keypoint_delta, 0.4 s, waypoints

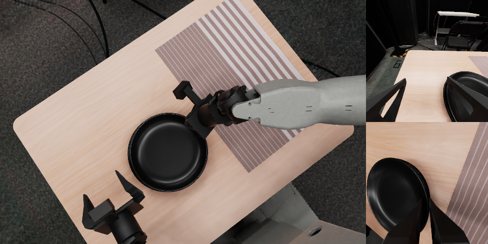R 30 867 141, -46 89 -3, 58 33 75, 15. L -176 773 -27, -54 37 76, 81 -3 59, 89. Camera 917, 1 99 16, 100 -1 0

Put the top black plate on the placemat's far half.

R504489505505501504487492481 L500500500466501475534499525
